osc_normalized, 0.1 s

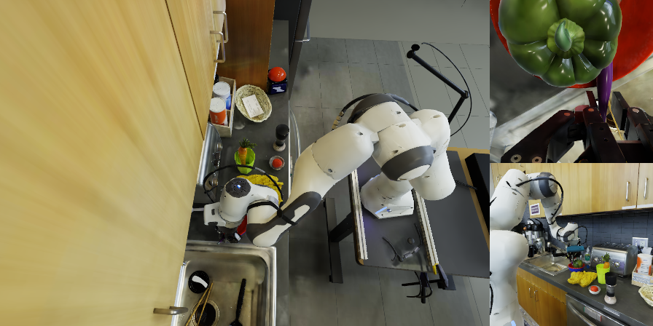R 630 225 197, 17 22 -96, -80 61 0, 21. Camera 532 422 1226, 3 -45 -89, -100 -6 -1

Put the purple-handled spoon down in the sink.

[0.000, 0.000, 0.000, 0.000, 0.000, 0.000, 1.00]
